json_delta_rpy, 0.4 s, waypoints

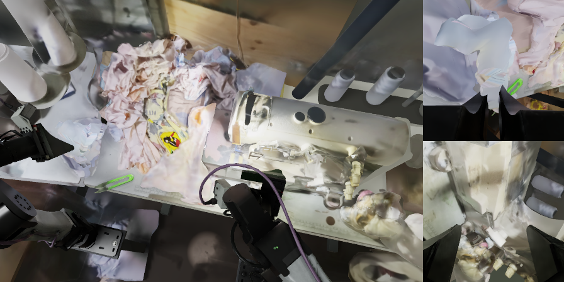R 216 -210 163, 75 -1 -66, 66 1 75, 86. L 224 384 113, 70 -43 -57, -2 -81 59, 11. Camera 7 -95 867, 39 9 -91, 21 -98 0

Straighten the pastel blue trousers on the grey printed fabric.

{"right": {"grip": 1.00}, "left": {"position": {"x": 3.2, "y": 23.6, "z": -7.7}, "rotation": {"roll": 1.0, "pitch": -0.6, "yaw": -0.3}, "grip": 0.04}}
